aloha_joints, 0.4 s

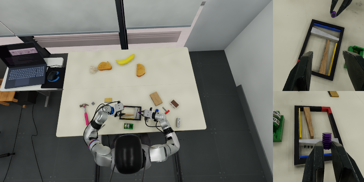R joints -13 -42 16 -3 12 6 54, 267 -80 80, 32 82 -46, 95 -28 15, 11. L joints -47 41 -26 -15 -11 57 -70, 278 44 145, 9 -69 -72, -99 -17 4, 42. Camera 68 -35 1104, 35 -2 -94, -7 -100 0
[-0.816, 0.718, -0.460, -0.260, -0.190, 0.995, -1.221, 0.52, -0.227, -0.737, 0.280, -0.046, 0.204, 0.099, 0.941, 0.14]

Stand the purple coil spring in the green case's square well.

[-0.802, 0.700, -0.486, -0.220, -0.166, 0.937, -1.210, 0.53, -0.281, -0.566, 0.332, 0.061, 0.173, -0.090, 0.883, 0.00]
